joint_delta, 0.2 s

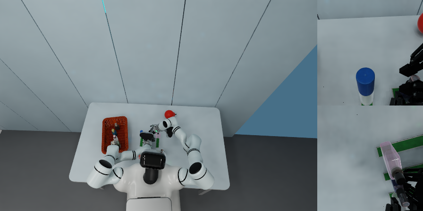R joints 62 117 -111 -43 60 58 138, 406 40 81, 15 43 -89, -95 33 0, 23. L joints -41 -124 152 66 12 -61 -93, 396 35 26, 67 -6 -74, -8 -100 1, 16. Camera -183 -34 1470, 52 0 -85, 2 -100 1

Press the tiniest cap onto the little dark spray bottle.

R464458494390491553551502 L487508510501487496491484
